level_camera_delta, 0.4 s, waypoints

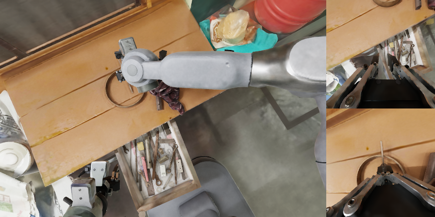R -150 724 259, -33 91 26, 89 20 41, 4. L -166 655 -82, 0 93 37, 100 0 -1, 24. Camera 751, 0 99 17, 100 0 0

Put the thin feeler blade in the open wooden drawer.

R530440440500499501496 L498500512500500500501
